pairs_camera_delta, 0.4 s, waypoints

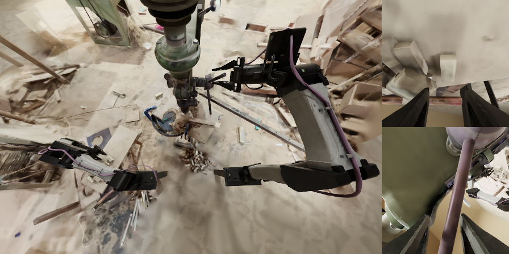R 88 -183 385, -93 -12 36, 8 87 49, 36. L -697 235 846, 32 55 77, 62 -73 27, 43. Camera 713, 0 -35 -94

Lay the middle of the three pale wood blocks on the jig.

R: position x=+0 y=+0 z=+0 rotation rx=-0.1 ry=+0.0 rz=+0.0 grip=-1 | L: position x=+4 y=+17 z=+47 rotation rx=-1.7 ry=+2.2 rz=-0.7 grip=-1
